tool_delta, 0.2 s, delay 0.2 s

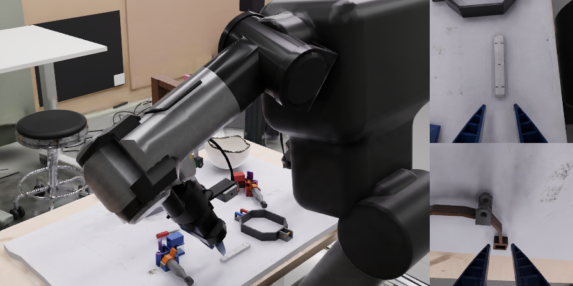R 258 715 1442, 11 97 21, -82 -3 57, 25. L 3 724 1093, 38 85 37, 70 0 -71, 31. Camera 768, 0 40 92, 100 0 0

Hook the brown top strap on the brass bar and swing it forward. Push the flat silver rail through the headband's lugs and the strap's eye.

R499500516501500500499 L498499516500500500501
